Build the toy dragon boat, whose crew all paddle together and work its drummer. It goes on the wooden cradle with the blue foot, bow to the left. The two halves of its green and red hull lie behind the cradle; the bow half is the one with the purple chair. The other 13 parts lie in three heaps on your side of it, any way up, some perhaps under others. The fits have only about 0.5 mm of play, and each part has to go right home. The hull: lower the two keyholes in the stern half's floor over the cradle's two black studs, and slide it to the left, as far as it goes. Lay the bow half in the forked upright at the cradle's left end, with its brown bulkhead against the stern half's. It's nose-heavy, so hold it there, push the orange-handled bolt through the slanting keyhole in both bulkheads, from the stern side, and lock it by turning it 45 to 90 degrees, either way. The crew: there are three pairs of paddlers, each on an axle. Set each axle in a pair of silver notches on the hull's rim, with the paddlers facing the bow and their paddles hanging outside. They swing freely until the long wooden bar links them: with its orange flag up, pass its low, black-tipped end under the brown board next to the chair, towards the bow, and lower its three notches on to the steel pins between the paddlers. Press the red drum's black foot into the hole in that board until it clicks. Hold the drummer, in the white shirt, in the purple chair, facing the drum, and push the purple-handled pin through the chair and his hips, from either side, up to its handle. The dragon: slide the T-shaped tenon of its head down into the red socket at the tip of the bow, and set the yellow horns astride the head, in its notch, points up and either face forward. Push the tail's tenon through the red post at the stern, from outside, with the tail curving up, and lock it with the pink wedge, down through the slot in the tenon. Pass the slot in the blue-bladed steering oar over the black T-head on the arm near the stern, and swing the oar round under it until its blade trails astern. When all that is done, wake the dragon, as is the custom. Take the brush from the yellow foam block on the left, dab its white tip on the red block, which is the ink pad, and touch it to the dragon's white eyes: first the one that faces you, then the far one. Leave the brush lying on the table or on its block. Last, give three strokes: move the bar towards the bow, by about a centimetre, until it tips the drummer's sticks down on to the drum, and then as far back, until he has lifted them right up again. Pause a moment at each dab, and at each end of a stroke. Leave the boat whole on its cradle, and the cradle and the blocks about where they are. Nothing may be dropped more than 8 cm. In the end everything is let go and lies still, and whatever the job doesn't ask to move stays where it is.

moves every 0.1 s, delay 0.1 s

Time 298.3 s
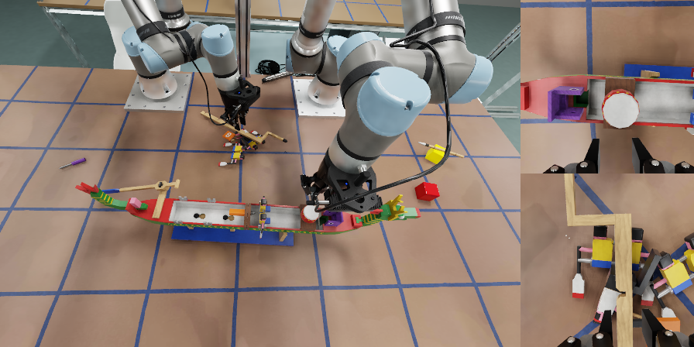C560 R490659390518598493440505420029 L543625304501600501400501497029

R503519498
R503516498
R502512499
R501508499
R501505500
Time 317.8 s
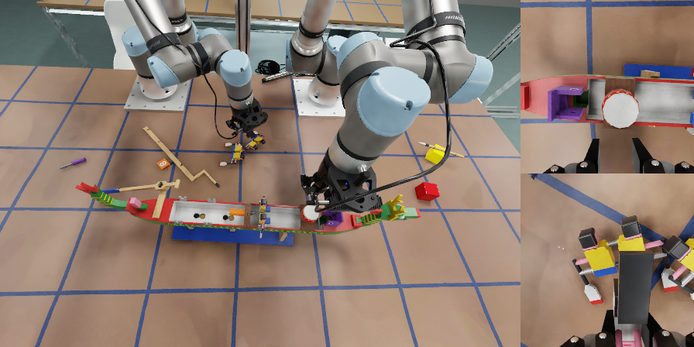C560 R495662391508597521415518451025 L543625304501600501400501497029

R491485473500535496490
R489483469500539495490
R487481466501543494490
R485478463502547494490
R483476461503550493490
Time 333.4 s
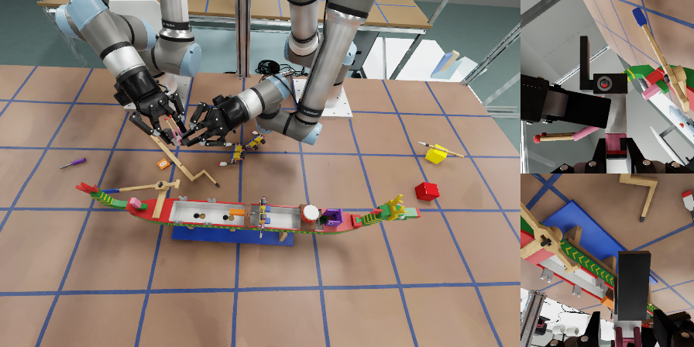C560 R451619342552569449563510577048 L456615337421508439540582459018

R488482511
R488483511
R491487508
R494491506
R496494503
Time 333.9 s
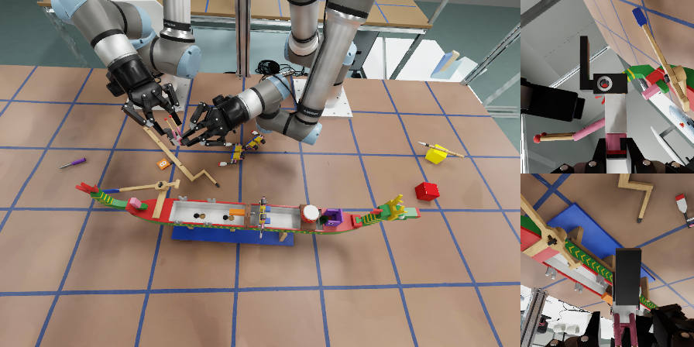C560 R448614345552569449563510577048 L456615337421508439540582459018

R498496501
R499497500
hold
hold
hold
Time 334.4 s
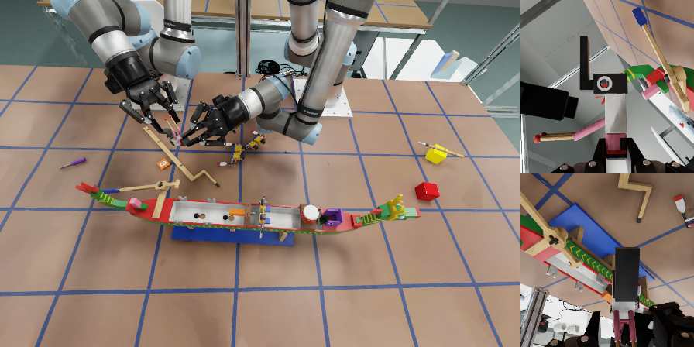C560 R447613346552568449563510577048 L456615337421508439540582459018

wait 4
R497497503
R494493506
R491489510
R489486512
R488485513
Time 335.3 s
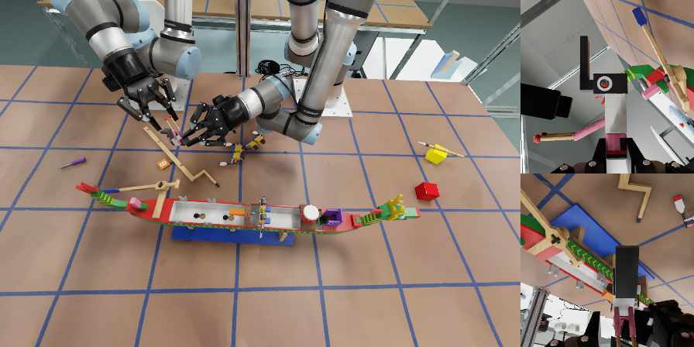C560 R446611347552568449563510577048 L456615337421508439540582459018

R487484513
R487484513
R489486511
R492490508
R495493505
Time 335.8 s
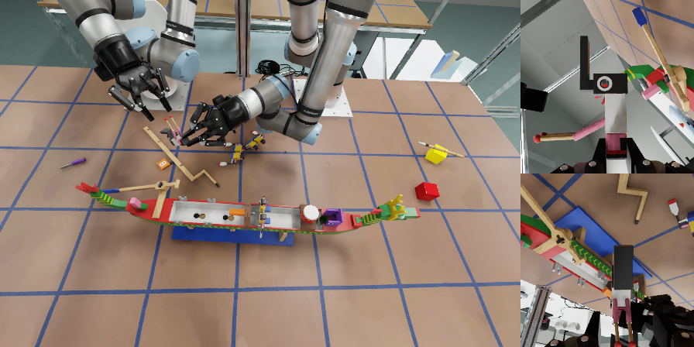C560 R443607350552568449563510577048 L456615337421508439540582459018

R497496503
R499498502
hold
hold
hold
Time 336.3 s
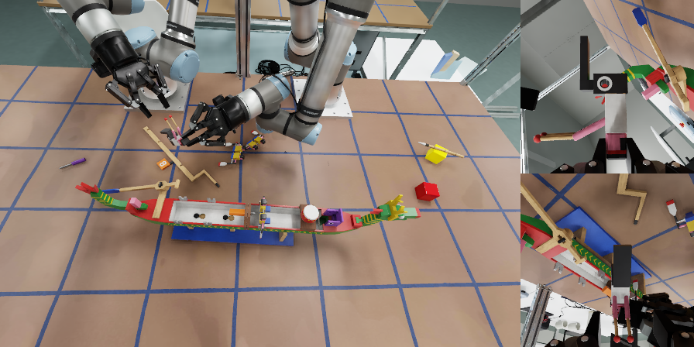C560 R442606351552568449563510577048 L456615337421508439540582459018

R498501499
R493504497500499503500
R485509493499497506500
R475515489499496510500
R464522485498493515500
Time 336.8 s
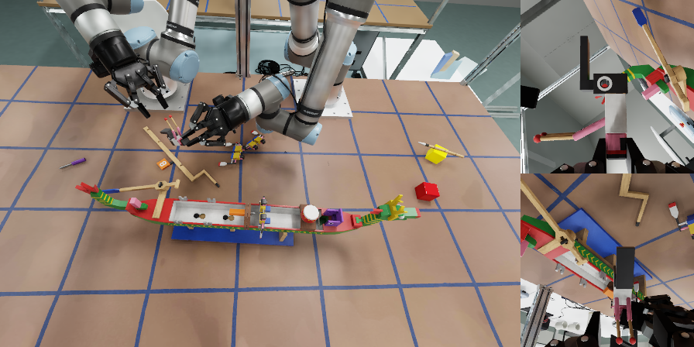C560 R440606351551569449562512578048 L456615337421508439540582459018

R453528482498491519500
R443534480498489522500
R433539480499486525500
R425544481500484528500
R417548483501481529500
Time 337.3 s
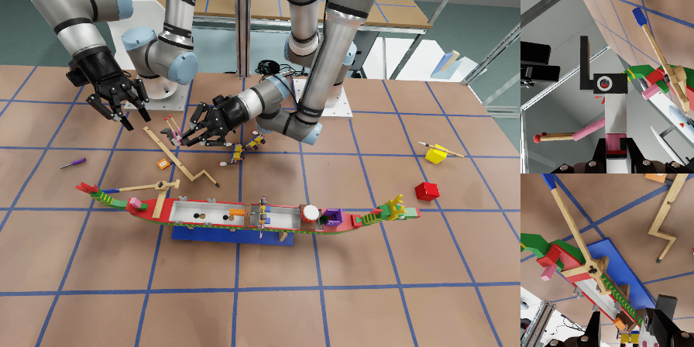C560 R426615346541577452550524583048 L456615337421508439540582459018

R411552487503478530500
R407554491505476530500
R404556496507474530500
R402557502509472529500
R403557507510470527500
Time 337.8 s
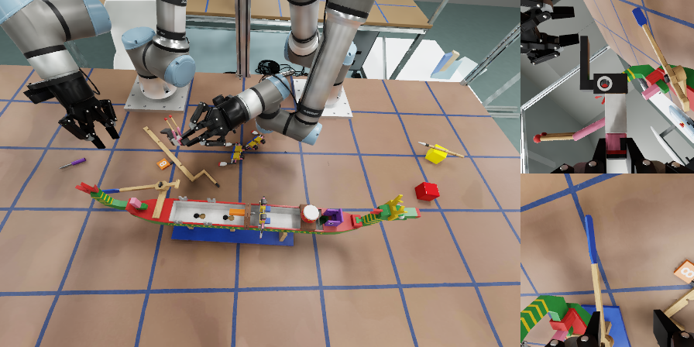C560 R400630342525589462521533592048 L456615337421508439540582459018

R404557513512469525500
R408555517513469522500
R412553521514469519500
R418550524515470516500
R425546526515472514500
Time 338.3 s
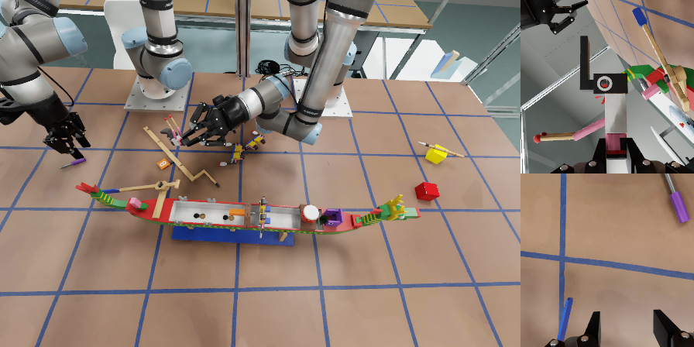C560 R369648346509598481480520596048 L456615337421508439540582459018

R433542527514474511500
R442537526513476509500
R451532523511480507500
R461525519509483505500
R472519514507488503500
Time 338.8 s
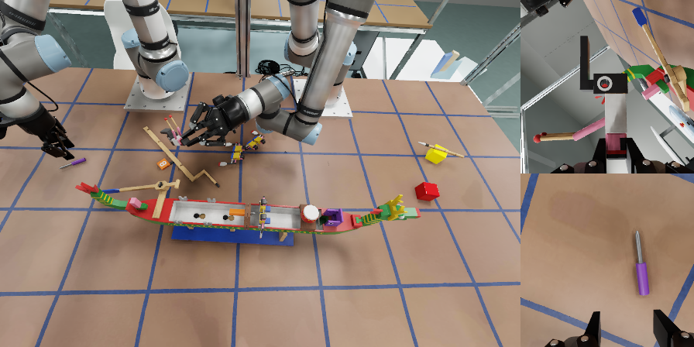C560 R352658353502600495457506590048 L456615337421508439540582459018

R482512509505492502500
R490507506503496501500
R495504503
R497503501
R499502501
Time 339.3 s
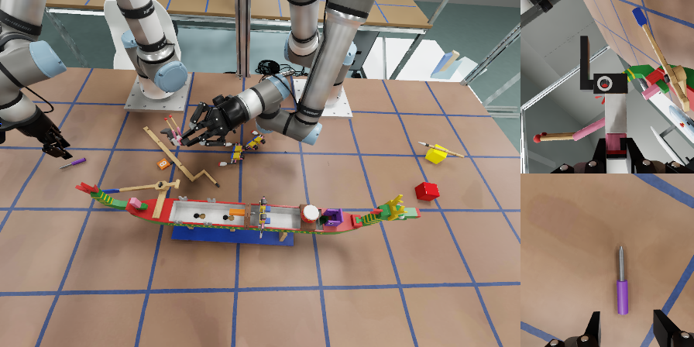C560 R346662356500600500449500586048 L456615337421508439540582459018

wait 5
R501506500
R501512500
R501518500
R501521500
R501523500500499501500
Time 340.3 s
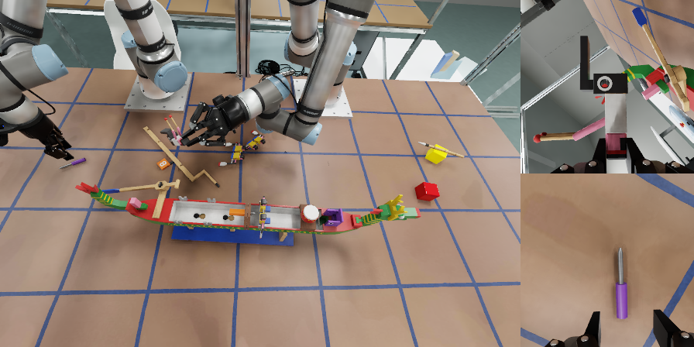C560 R346665356500600500450500586048 L456615337421508439540582459018

R501522500
R501520500
R501518500
R501517500
R501516500
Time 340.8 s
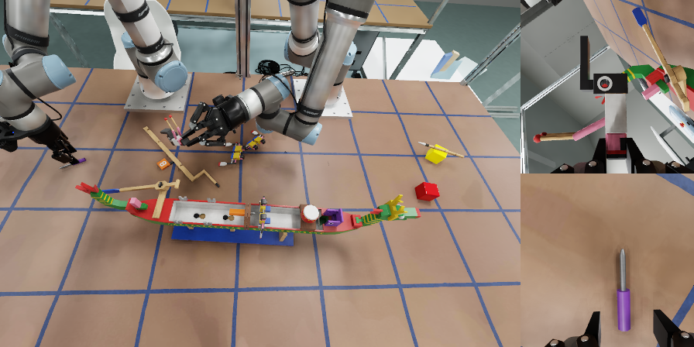C560 R346671356499600500449500586048 L456615337421508439540582459018

R501515500
R501512500
R501510499
R500506499
R500504499
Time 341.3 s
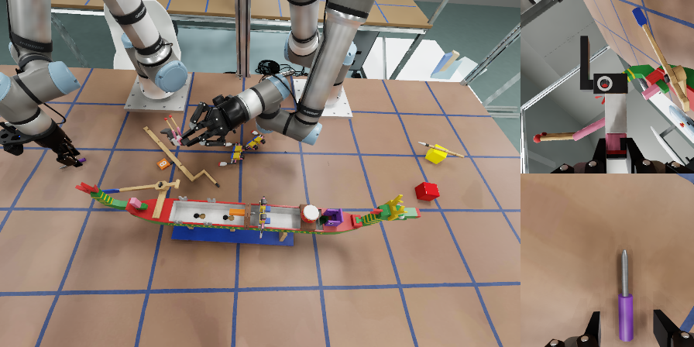C560 R347675356499600500449500586048 L456615337421508439540582459018

R500502500499500500460
R500501500499500500460
R501500500499500500460
hold
R500500500500500500463
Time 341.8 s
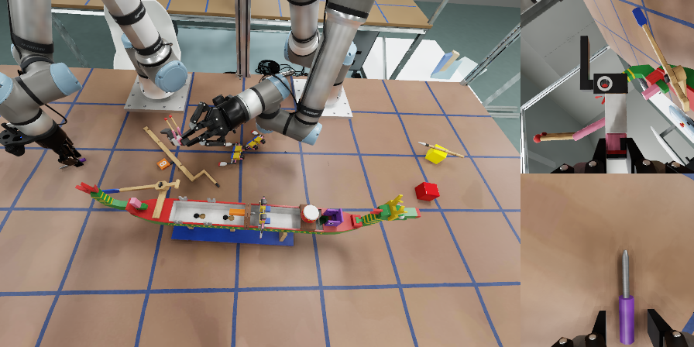C560 R347676356499600499449500586030 L456615337421508439540582459018

R500499499500500500479
R500499499500500500488
R500499499500500500488
R500499499500500500488
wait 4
R500498501
R500496501
R500491501
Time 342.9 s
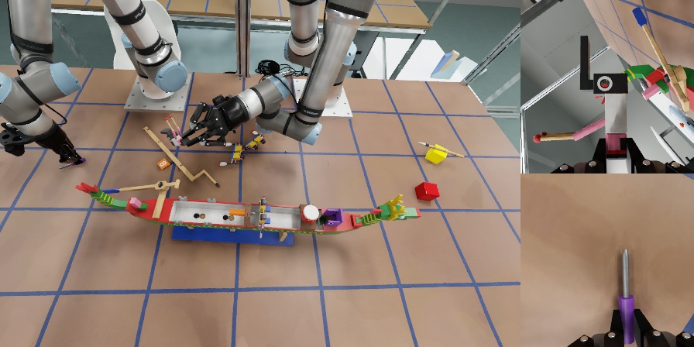C560 R347676356499600499449500586013 L456615337421508439540582459018

R500485501
R499481500
R499481500
R499486500
R499491501
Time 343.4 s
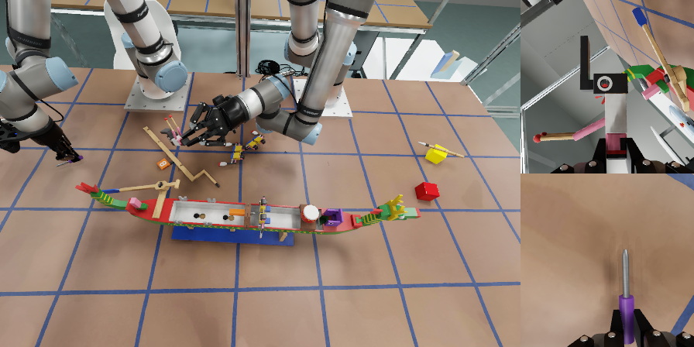C560 R347671356499600499449500586013 L456615337421508439540582459018

R499495501
R500498501
hold
hold
hold
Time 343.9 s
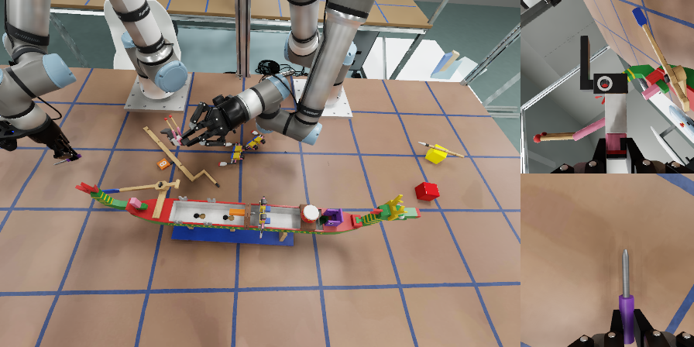C560 R347670356499600499449500586013 L456615337421508439540582459018

hold
L504499495499499499490
L516497484497495496490
L536494468493491491490
L560490449489485485490
L586487434486480479490
L611484423484475473490
L593487439487479477490
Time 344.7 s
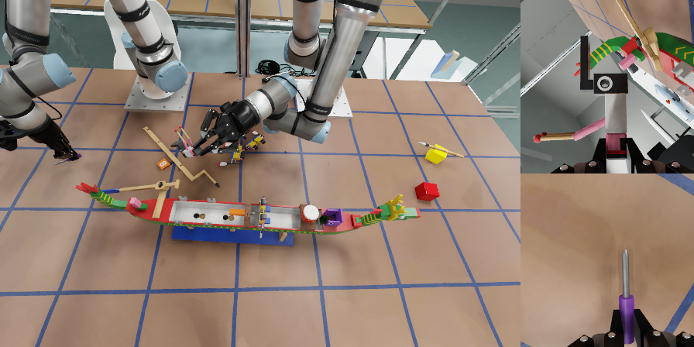C560 R347670356499600499449500586013 L471613324432512428556572458018

L609486438487477473490
L623486441488476470490
L600488454491481475490
L616488456492478471490
L626488461493477468490
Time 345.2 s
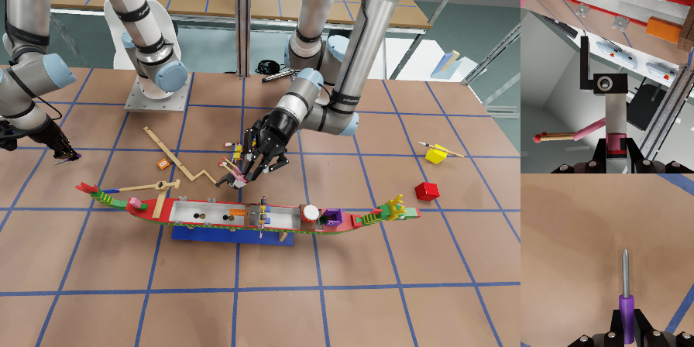C560 R347670356499600499449500586013 L504609306455518413582547467018

L603491471495482474490
L612490476496481472490
L612491483498481471490
L612491488499481471490
L602493492500483473490
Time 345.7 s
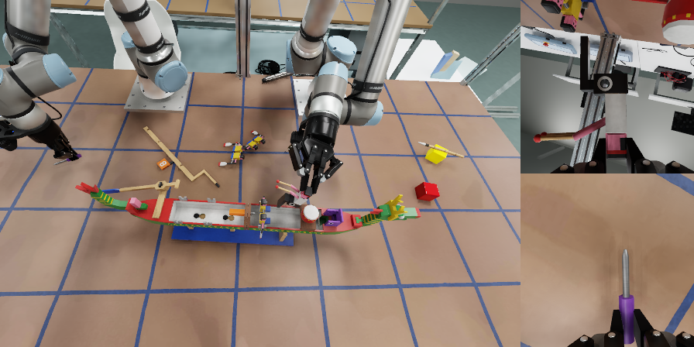C560 R347670356499600499449500586013 L538606298480523405597519484018

L580495496501487479490
L554497499501492486490
L532498500501495492490
L517499500501497496490
L508499500
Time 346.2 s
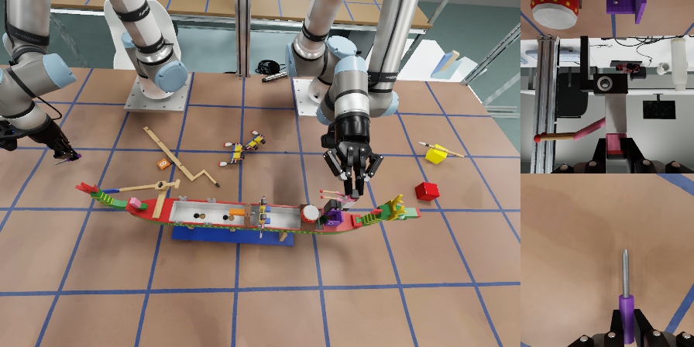C560 R347670356499600499449500586013 L557605297494526404600502495018

L504499500
L502500500
hold
hold
hold
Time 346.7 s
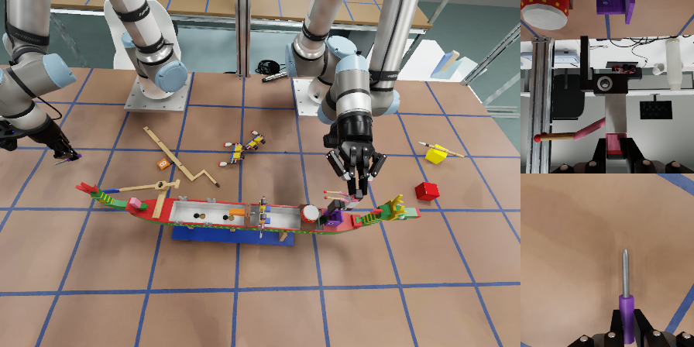C560 R347670356499600499449500586013 L558605297496526404600501496018

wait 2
L500506500
L500512500
L499518500
L499521500
L499518500
L499518500
L499517500
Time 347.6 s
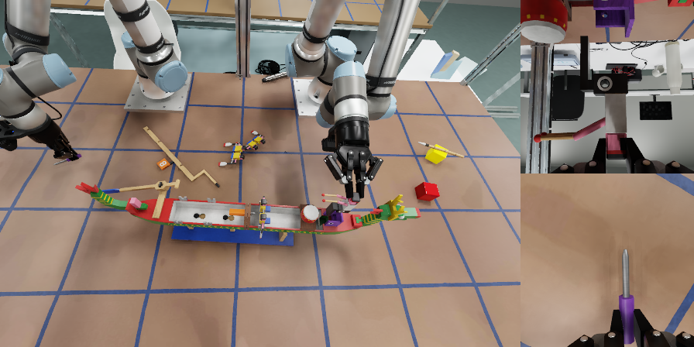C560 R347670356499600499449500586013 L558609296496526404600501496018

L499516501
L499516501
L499515501
L499515500
L499513500
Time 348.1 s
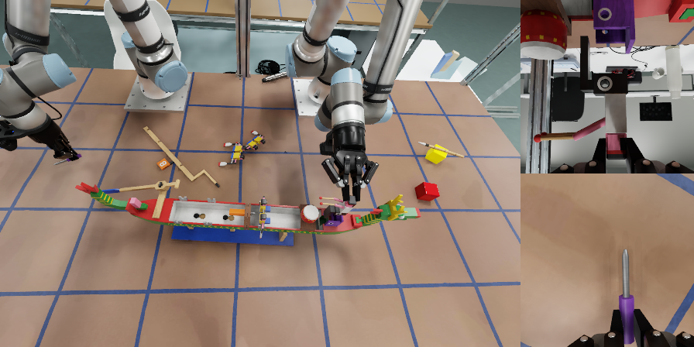C560 R347670356499600499449500586013 L558614297496526404600501496018

L499512500500501500490
L499511500
L499511500
L499510500
L499509500
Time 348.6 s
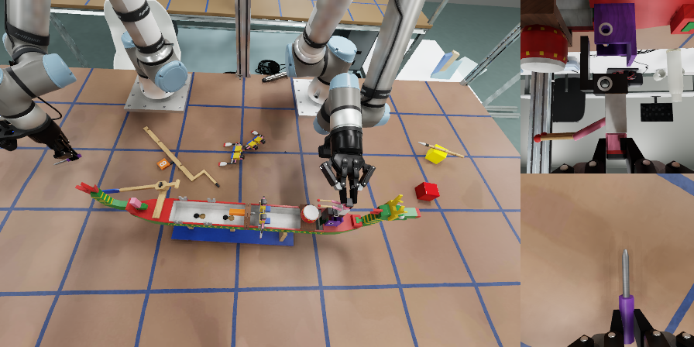C560 R347670356499600499449500586013 L558617297495526404600501495018

L499508500
L499507500
L499506500
L499506500
L499506500
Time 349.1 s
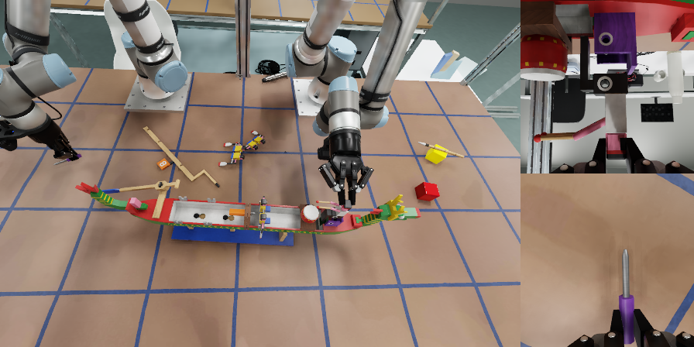C560 R347670356499600499449500586013 L558619296495526404600501495018

L499506500
L499505500
L499505500
L499505500
L499505500
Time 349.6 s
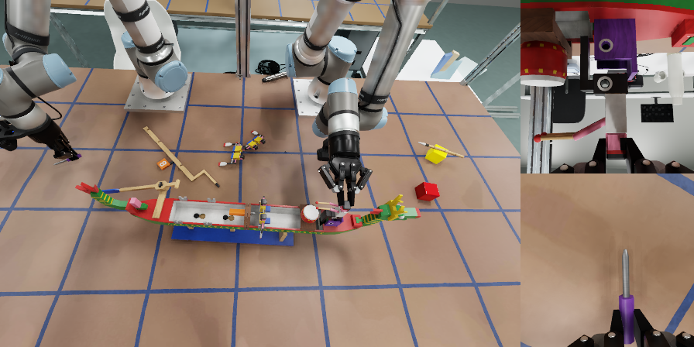C560 R347670356499600499449500586013 L558621296495526404600501495018

L499505500
L499505500
L499505500
L499504500
L499503500
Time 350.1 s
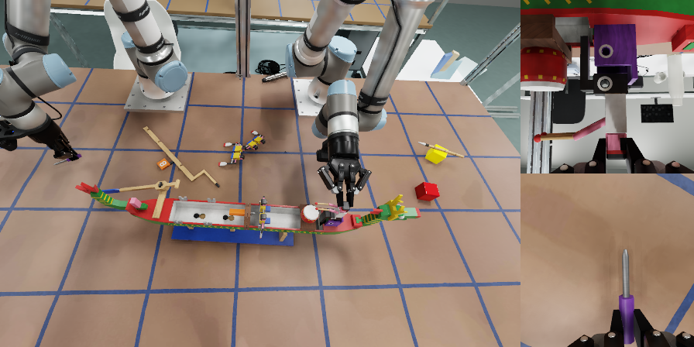C560 R347670356499600499449500586013 L558622296495526404600501495018

L499502500
L499502500
hold
hold
hold
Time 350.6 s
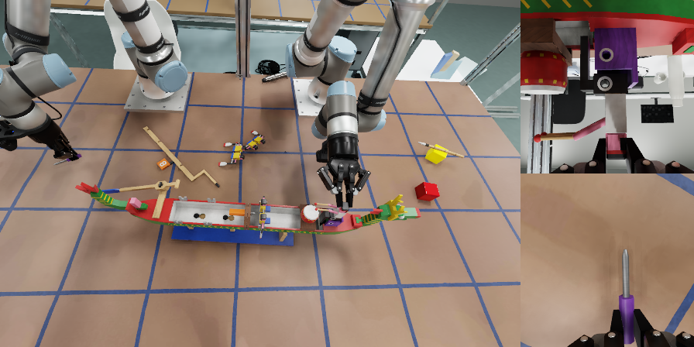C560 R347670356499600499449500586013 L557623296495526404600501495018

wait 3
L500501500
L501502500
L501503500
L502504500501500500490
L502505500
L502506500
L502507500
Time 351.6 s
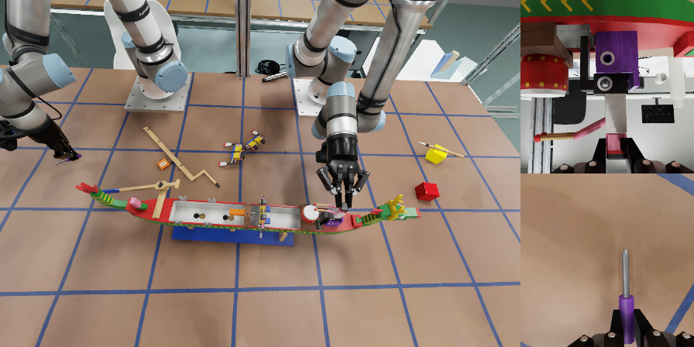C560 R347670356499600499449500586013 L557623296495526404600501495018

L501507500
L501506500
L501506500
L501505500
L501505500
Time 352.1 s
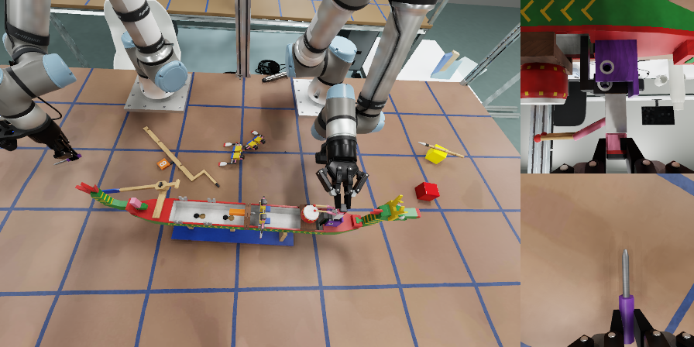C560 R347670356499600499449500586013 L557626296495527404600501495018

L501505500
L502504500
L502504500
L502504500
L501504500
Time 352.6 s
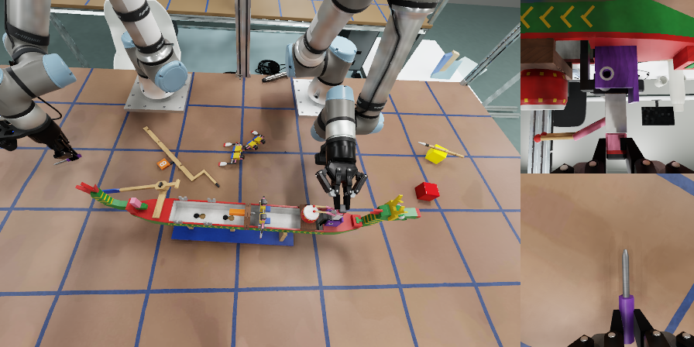C560 R347670356499600499449500586013 L557627296495527404600501495018

L501504500
L501504500
L501504500
L501503500
L501502500
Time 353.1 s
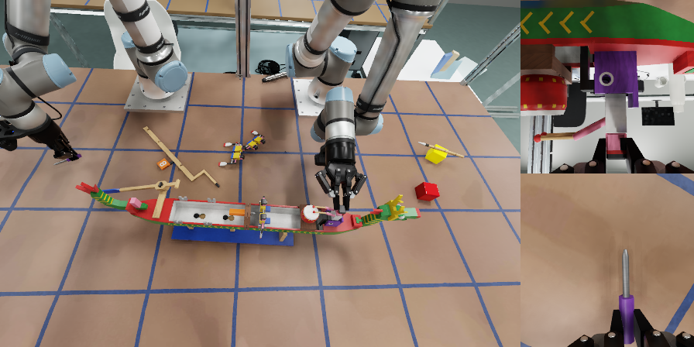C560 R347670356499600499449500586013 L558628296495527404600501495018

hold
hold
hold
L502500500
L502501500
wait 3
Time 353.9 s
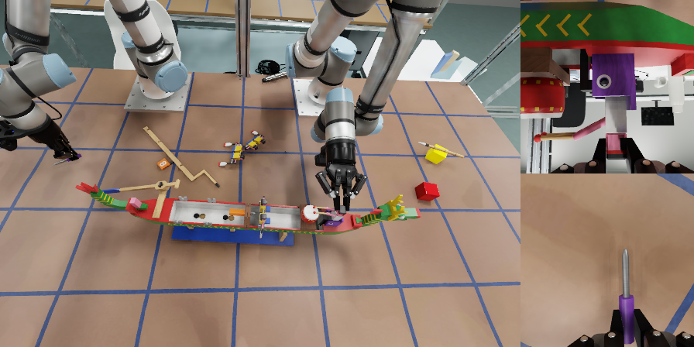C560 R347670356499600499449500586013 L558628296495527404600501495018

hold
hold
hold
L499500500
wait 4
R500499498
R500498492500496500490
R501496484499491500490
R503494473498484499490
R506491461498478499490
R509488448497471499490
R514486437496465499490
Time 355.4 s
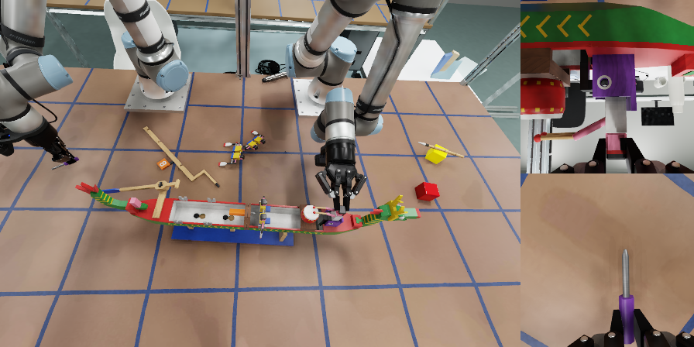C560 R347668349500600498437502578013 L558628296495527404600501495018

R519483426495459499490
R526481417494453499490
R535479410494449500490
R544477404493444500490
R554476399492441500490
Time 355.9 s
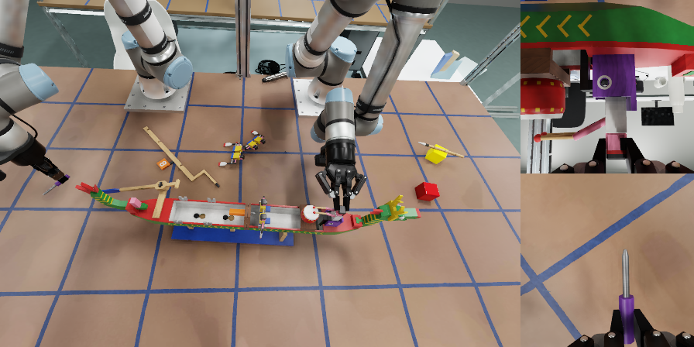C560 R353663328502600493412505546013 L558628296495527404600501495018

R565475396491438500490
R576474396490436500490
R561480421493451500490
R569479423492450501490
R578479424491448501490
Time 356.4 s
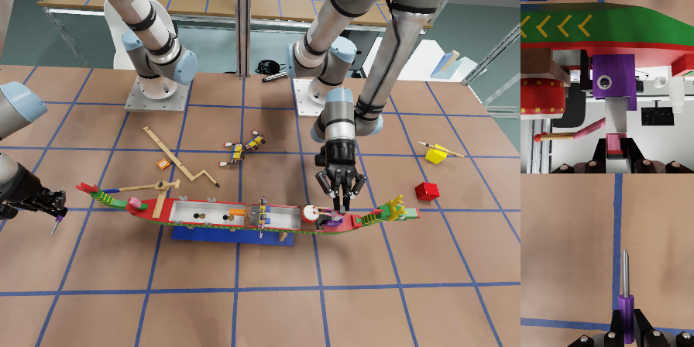C560 R373655296509599487402506482013 L558628296495527404600501495018

R593476420490443501490
R577481437492454501490
R586480438491451501490
R594480441490450501490
R607478441489446501490
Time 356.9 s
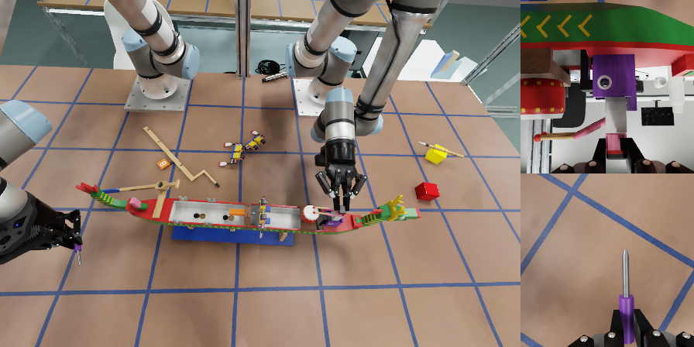C560 R397649276515598484424501435013 L558628296495527404600501495018

R617477444488443501490
R593482458491456500490
R595483464491456500490
R595483469490457500490
R601483472490456500490
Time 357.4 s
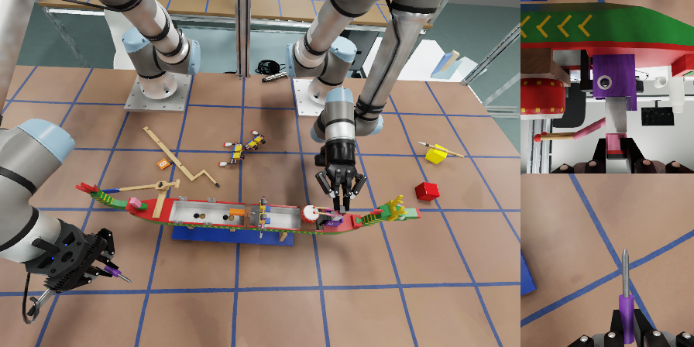C560 R425643262522596483462493408013 L558629296495527404600501495018

R603483476489456500490
R599484481490459500490
R590485487490463500490
R578488491492468500490
R563490495493474500490
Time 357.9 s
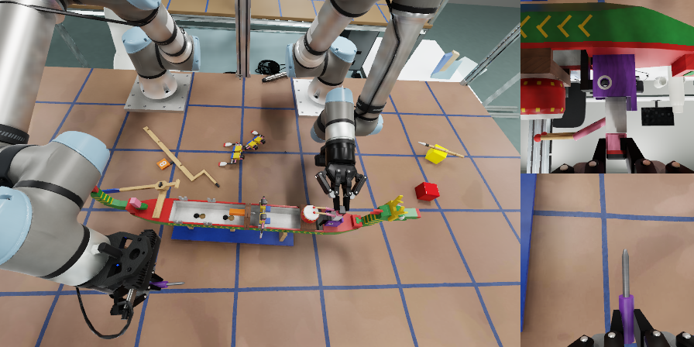C560 R456638254530594485508481402013 L558629296495527404600501495018

R546493497495481500490
R529496498497488500490
R517498499498493500490
R509500500499497500490
R504501500
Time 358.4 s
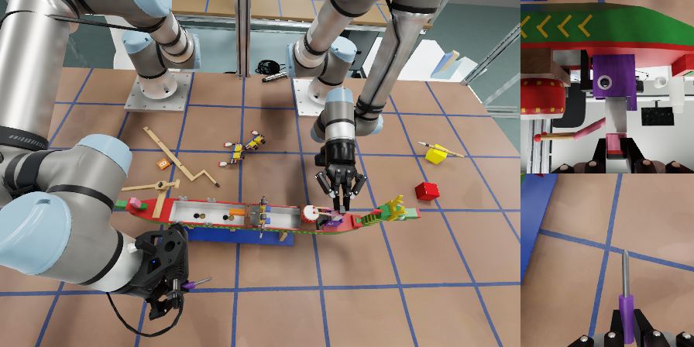C560 R467636254532594485523477405013 L558629296495527404600501495018

R502501500
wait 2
R506501500500498500490
R522502500498491499490
R547503500495482499490
R576504502492470499490
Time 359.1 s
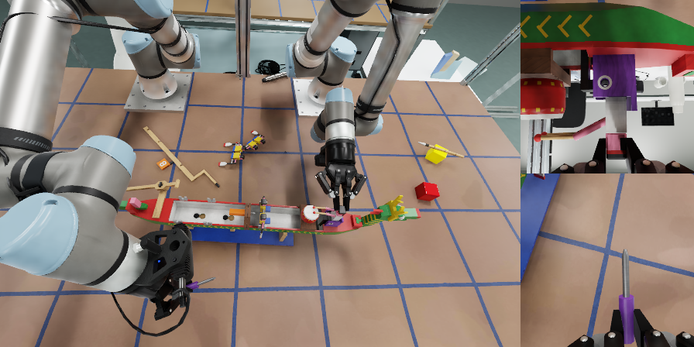C560 R471636254533593486527476407013 L558629296495527404600501495018

R604506506488460499490
R628508513485451498490
R605507512487460498490
R617509520486456498490
R625510528484453497490
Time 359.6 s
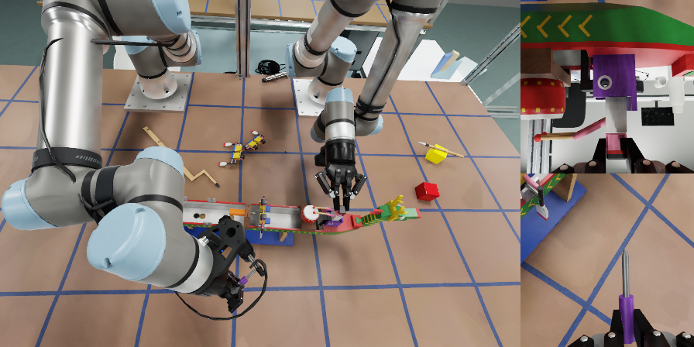C560 R499638255539591489559466427013 L558629296495527404600501495018

R600508525487462498490
R610509533486459497490
R610509539485458497490
R611510543485458496490
R602509544486461496490
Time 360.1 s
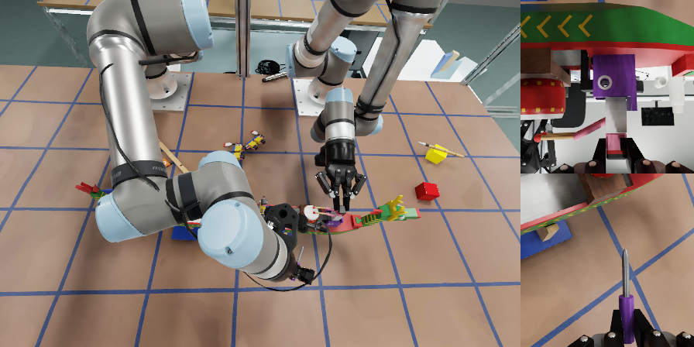C560 R532641264545589494582456464013 L558629296495527404600501495018

R580508536489469497490
R553505526493479498490
R531503516496488498490
R516501508498494499490
R507500504499497499490
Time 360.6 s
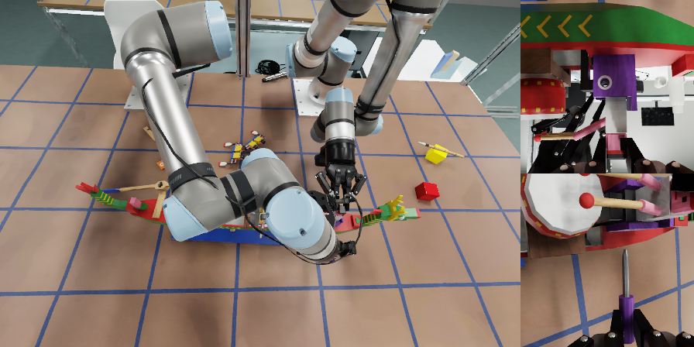C560 R555643274549587499587451495013 L558629296495527404600501495018

R503500501
hold
hold
hold
hold
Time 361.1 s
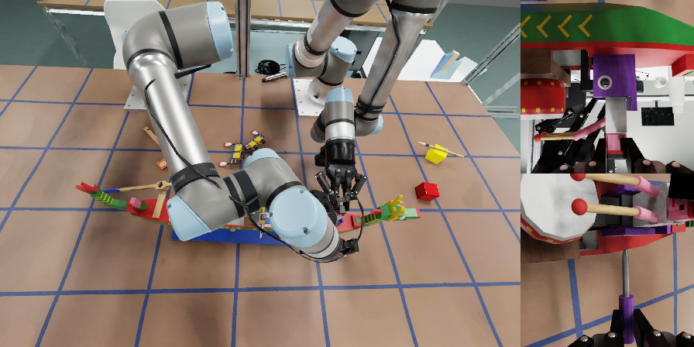C560 R556643274550587499587450497013 L558629296495527404600501495018

R500499501
R500499502
R500500503
R500500504
R500498504
R500497504
R500496504
R500497504
